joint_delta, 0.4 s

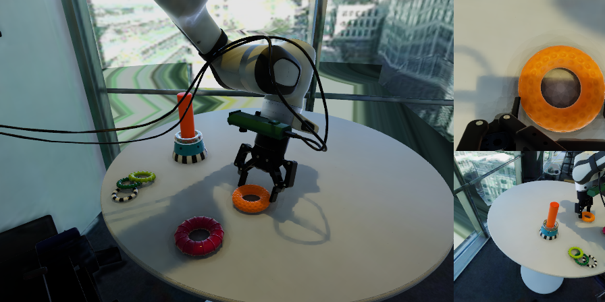R joints 1 45 -5 -90 -2 111 -10, 579 -59 11, -42 -7 -91, -16 99 0, 88. Camera 203 -435 410, 54 70 -47, 78 -62 -2

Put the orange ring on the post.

R500505500508500497499500
